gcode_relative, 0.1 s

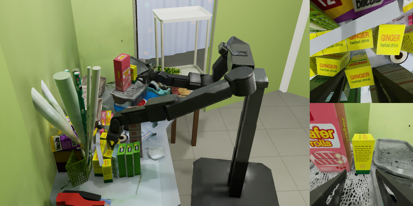R 618 -302 181, 94 -28 -20, -28 -96 0, 67. L 652 316 100, 20 3 -98, -5 -100 -3, 59. Camera 230 1564 1254, 12 -82 -56, -99 -15 0

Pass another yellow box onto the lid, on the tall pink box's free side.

T1 G91 G1 X-8.1 Y5.3 Z2.4 A-0.2 B0.1 C0.7 S68.1
T2 G91 G1 X-0.6 Y-0.7 Z13.3 A0.0 B0.0 C0.0 S51.9
